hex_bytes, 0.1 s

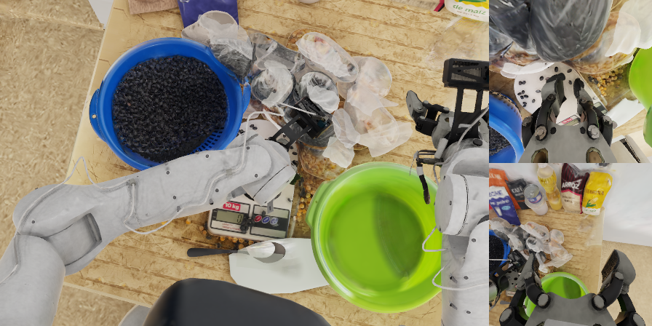R 316 973 297, 7 60 79, 100 0 -9, 120. L 79 1226 246, 25 94 24, 69 0 -73, 15. Camera 1277, 0 98 19, 100 0 0

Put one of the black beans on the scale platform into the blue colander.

8008008008008008000007FB7FC80E800800800E1A
